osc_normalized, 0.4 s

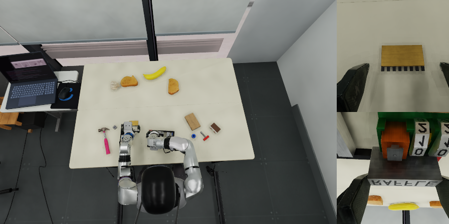R 324 27 55, 48 -8 -88, 12 99 -3, 70. L 380 184 39, 76 -4 -64, -5 -100 0, 81. Camera 68 -35 1104, 35 -2 -94, -7 -100 0

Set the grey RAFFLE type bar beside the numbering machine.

[-0.001, 0.000, -0.005, 0.005, -0.007, -0.008, -0.42, 0.000, 0.000, 0.000, 0.000, 0.000, 0.000, -1.00]
